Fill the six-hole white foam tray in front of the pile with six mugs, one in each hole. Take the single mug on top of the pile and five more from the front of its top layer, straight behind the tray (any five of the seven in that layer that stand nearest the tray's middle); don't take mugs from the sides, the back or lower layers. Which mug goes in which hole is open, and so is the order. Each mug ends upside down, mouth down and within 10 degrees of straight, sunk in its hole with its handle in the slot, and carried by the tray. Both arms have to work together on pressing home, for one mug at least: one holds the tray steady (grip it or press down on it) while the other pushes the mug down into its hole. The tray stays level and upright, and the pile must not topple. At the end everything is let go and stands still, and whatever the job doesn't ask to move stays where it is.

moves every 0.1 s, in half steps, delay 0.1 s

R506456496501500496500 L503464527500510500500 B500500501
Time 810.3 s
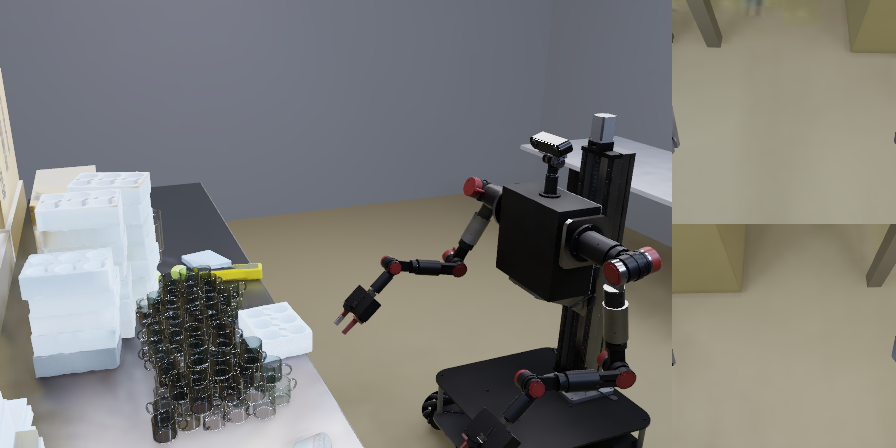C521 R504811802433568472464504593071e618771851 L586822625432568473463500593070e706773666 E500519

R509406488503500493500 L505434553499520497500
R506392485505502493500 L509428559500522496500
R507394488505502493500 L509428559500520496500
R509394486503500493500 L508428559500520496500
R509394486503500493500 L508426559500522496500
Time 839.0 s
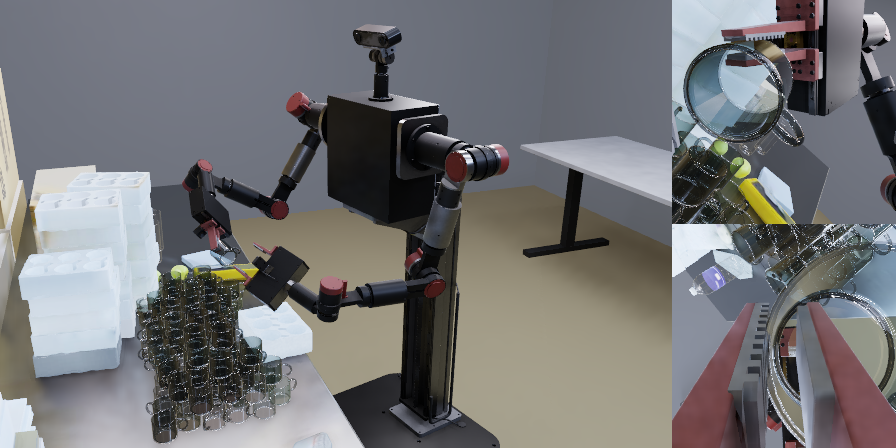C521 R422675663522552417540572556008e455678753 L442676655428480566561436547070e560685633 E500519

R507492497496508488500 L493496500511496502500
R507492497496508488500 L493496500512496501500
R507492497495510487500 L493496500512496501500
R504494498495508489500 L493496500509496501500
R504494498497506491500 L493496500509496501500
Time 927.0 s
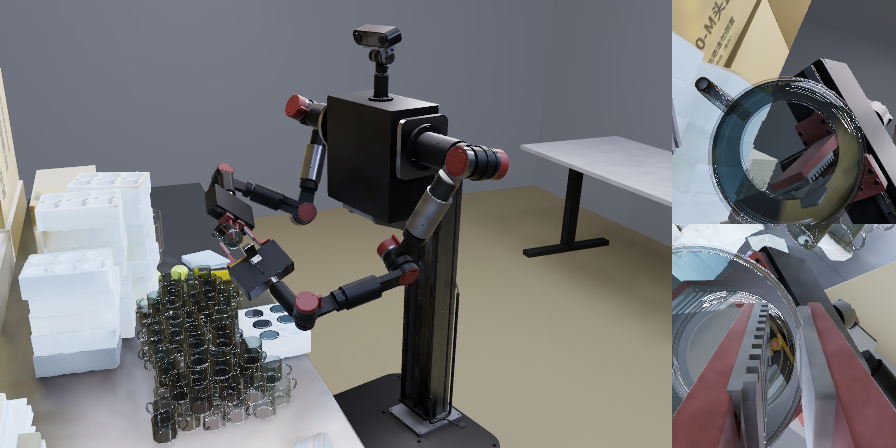C521 R434670665519539410566563542009e477678745 L435663655437454563577462550069e544677634 E500519

R504490491 L495492514502502501500
R502494494 L497494508
hold
hold
hold
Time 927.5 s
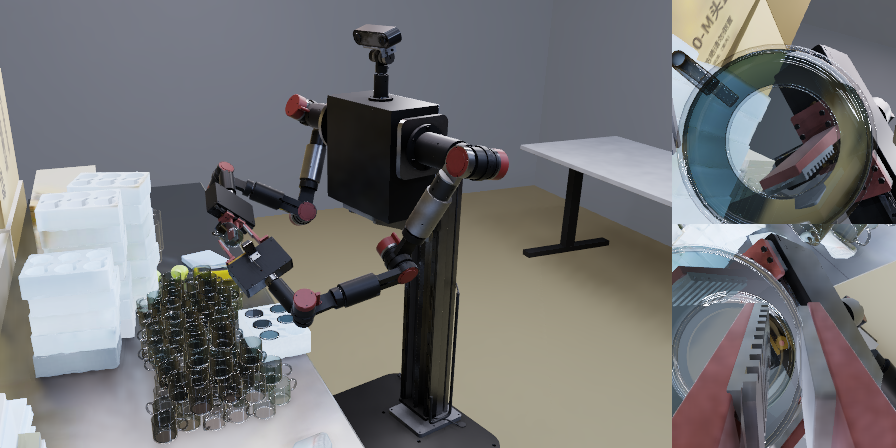C521 R434669664519539410566563542009e477677744 L434662657437454562578461549069e543677636 E500519

L500500500500500500474
L500500500500500500474
L501498498500500500484
L500498500500500500492
L500500500500500500492
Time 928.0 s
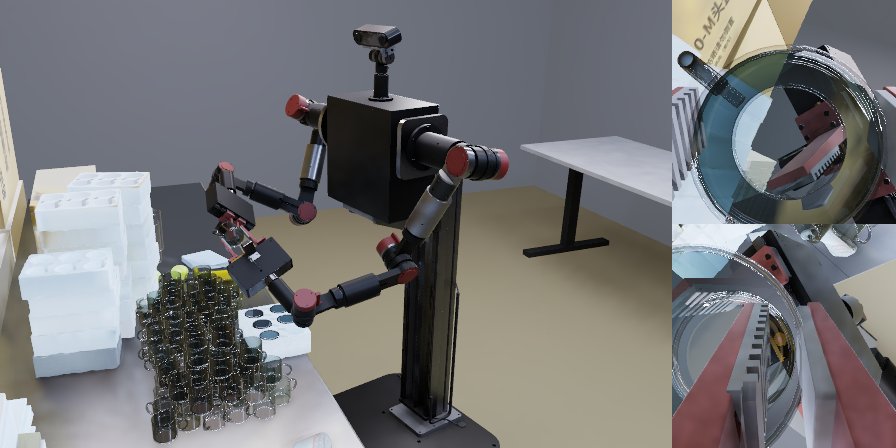C521 R434668664520539410565563542009e477677744 L434662657437454562577461550053e543677636 E500519

L500500500500500500492
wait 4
R500500500500500500514
R500500500500500500514
R503498499500500500508
hold
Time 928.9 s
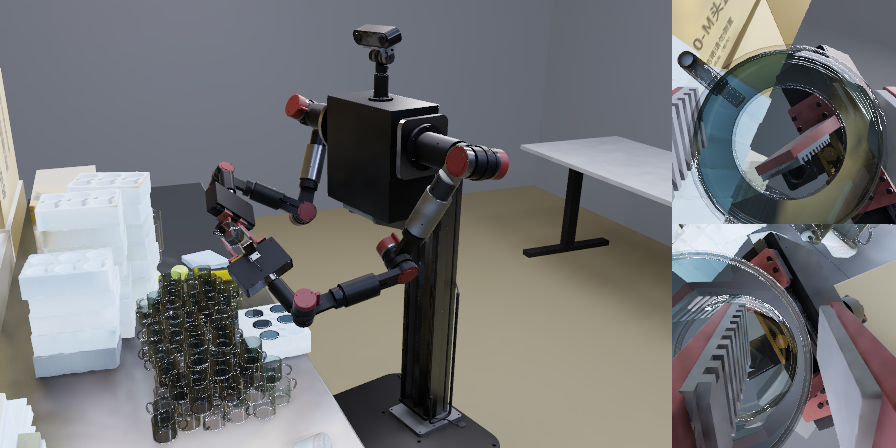C521 R434668663519539410566563541022e477677744 L434662657437454562578461550053e543677636 E500519

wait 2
R493500510 L507500490
R487500520 L513500480
R494508520504496508500 L515510486492500497490
R505516518509492516500 L516518494484502494490
R507520514509490518500 L518522498484502494490
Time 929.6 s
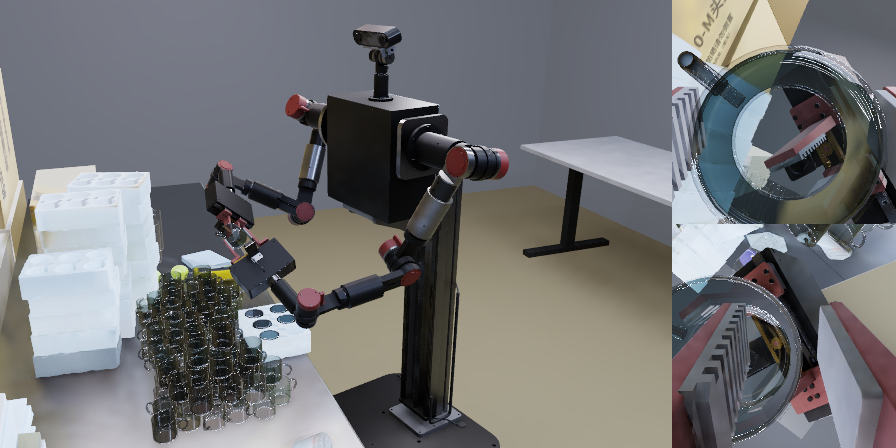C521 R434669666520541411562565544022e475678745 L436662655437457565578462550053e545678634 E500519

R507520512511490519500 L518522498483502496490
R508522513512492518500 L516522498483504493490
R509522511510490517500 L516524498483502493490
R508522510510490517500 L517524500483502496490
R507522512509492518500 L517524500484502494490
